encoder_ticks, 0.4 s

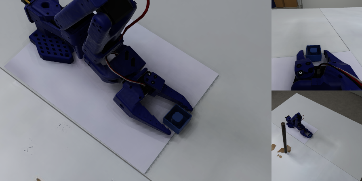R joints 2 36 75 -93 92, 224 0 18, 96 -4 -29, -4 -100 0, 43. Camera 321 -194 531, -30 34 -89, 74 67 0
2071,2455,2896,985,3099,43

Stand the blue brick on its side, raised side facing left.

2046,2395,2918,1016,3100,14
